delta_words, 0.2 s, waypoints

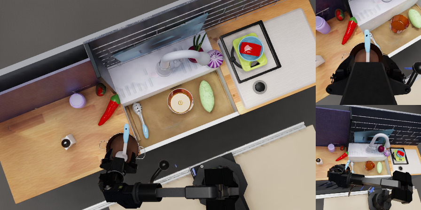R -106 1135 -48, 8 84 53, 99 1 -16, 55. Camera 1278, -1 100 8, 100 1 0

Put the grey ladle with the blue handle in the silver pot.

done
